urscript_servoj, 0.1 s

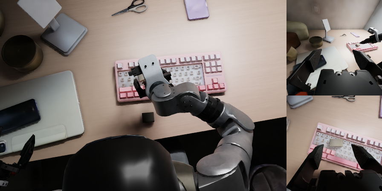R joints -35 -36 35 -25 95 48 -71, 287 -70 89, 64 12 -76, 22 -97 3, 70. L joints 16 17 72 -36 -22 46 -84, 164 273 198, 88 -40 -25, -39 -92 11, 82. Camera 86 -22 735, 22 -4 -98, -17 -99 0
servoj([-0.6057, -0.6367, 0.6087, -0.4344, 1.6521, 0.8320, -1.2335]) # right
rq_move(38) # right
servoj([0.2840, 0.2988, 1.2618, -0.6367, -0.3759, 0.8026, -1.4673]) # left
rq_move(0) # left

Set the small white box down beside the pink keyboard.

servoj([-0.6082, -0.6304, 0.6128, -0.4249, 1.6391, 0.8261, -1.2266]) # right
rq_move(35) # right
